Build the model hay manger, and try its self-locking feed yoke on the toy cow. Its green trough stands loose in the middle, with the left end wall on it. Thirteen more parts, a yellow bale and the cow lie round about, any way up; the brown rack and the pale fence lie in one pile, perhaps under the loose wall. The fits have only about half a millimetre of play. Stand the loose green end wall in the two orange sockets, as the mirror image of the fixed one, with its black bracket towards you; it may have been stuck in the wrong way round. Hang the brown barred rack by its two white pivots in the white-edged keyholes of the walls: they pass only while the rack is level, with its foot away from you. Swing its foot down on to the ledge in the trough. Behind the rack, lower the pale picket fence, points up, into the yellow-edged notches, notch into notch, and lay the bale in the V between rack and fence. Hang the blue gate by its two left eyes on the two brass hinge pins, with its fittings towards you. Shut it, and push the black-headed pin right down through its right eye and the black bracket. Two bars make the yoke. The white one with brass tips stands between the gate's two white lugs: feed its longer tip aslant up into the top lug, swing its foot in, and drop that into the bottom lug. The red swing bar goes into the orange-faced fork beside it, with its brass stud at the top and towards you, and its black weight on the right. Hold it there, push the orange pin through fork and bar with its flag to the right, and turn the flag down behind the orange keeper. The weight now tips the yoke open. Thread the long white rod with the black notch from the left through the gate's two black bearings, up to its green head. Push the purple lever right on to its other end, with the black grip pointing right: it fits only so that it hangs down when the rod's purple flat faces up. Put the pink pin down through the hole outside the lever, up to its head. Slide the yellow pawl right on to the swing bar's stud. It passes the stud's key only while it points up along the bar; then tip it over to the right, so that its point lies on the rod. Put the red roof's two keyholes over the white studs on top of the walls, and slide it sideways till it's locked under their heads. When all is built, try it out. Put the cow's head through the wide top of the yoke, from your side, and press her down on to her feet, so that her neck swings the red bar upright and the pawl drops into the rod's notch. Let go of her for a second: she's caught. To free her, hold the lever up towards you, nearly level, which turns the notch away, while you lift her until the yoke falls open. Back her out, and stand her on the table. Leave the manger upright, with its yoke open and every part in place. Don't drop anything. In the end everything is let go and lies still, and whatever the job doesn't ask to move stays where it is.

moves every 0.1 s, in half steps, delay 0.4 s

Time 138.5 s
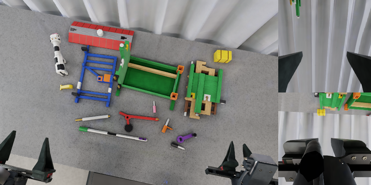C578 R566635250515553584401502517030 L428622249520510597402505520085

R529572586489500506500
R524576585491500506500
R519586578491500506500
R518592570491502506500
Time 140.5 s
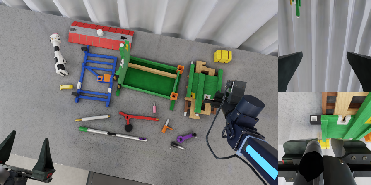C578 R579681289510570570401497517030 L428622249520510597402505520085

R501514508
R502520510
R502522510
R500522510
R500522510
R501516508
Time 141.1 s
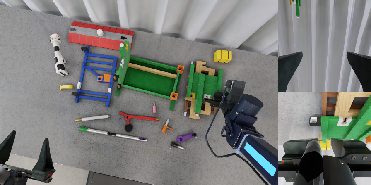C578 R579683291510570570402497517030 L428622249520510597402505520085

R501510504
R500504502
hold
hold
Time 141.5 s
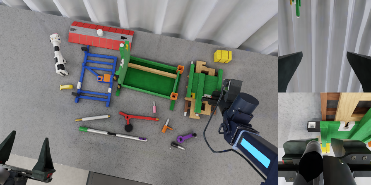C578 R579687292510571570401497517030 L428622249520510597402505520085

hold
R500502500500500500470
R500502500500500500470
R500500500500500500485
R500500500500500500487
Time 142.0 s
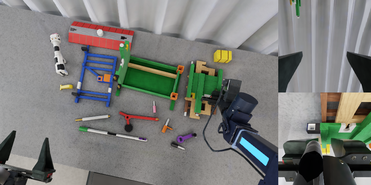C578 R579688293510570570402497517030 L428622249520510597402505520085

R500500500500500500487
R500500500500500500487
R500486500
R502472500
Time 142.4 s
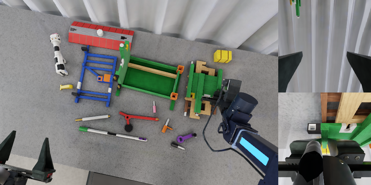C578 R579688292510571570402497517014 L428622249520510597402505520085

R494454501499502508490
R489436506500504514490
R469442507496514537490
R450456506489520557490
R437468498481526568490
R436470495477528571490
R438466490475532567490
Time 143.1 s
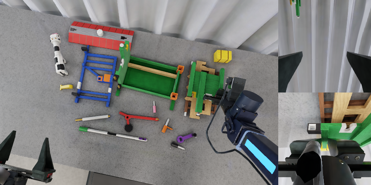C578 R577680293507573568403489522014 L428622249520510597402505520085

R435464489473534567490
R435462489468534564490
R437460488466534565490
R439462486464536561490
